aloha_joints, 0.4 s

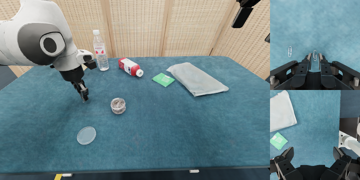R joints -1 -41 0 -153 0 113 46, 338 -255 312, 3 0 -100, -100 4 -3, 85. L joints 3 15 -6 -146 4 161 -6, 451 212 30, 0 -1 -100, -72 -70 1, 15. Camera 104 -16 368, 75 0 -66, -2 -100 -1
[0.047, 0.262, -0.109, -2.548, 0.071, 2.804, -0.113, 0.18, -0.016, -0.715, 0.002, -2.664, 0.007, 1.980, 0.802, 1.00]

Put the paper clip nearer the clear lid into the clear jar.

[0.041, 0.291, -0.101, -2.542, 0.079, 2.827, -0.118, 0.18, -0.016, -0.715, 0.002, -2.664, 0.007, 1.980, 0.802, 1.00]
